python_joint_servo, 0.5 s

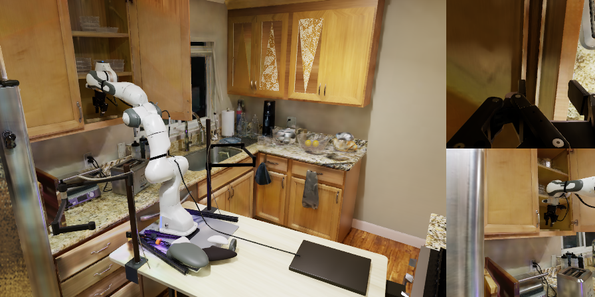R joints -14 22 -1 -53 3 92 -97, 689 -169 562, 29 -3 -96, -95 13 -29, 49. Camera -994 1187 959, 46 -83 -31, -88 -48 0
arm.servo_j([-0.240, 0.383, -0.025, -0.919, 0.055, 1.608, -1.696])
arm.gripper.move(0.049)

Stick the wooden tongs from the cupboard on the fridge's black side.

arm.servo_j([-0.262, 0.399, -0.005, -0.899, 0.040, 1.608, -1.688])
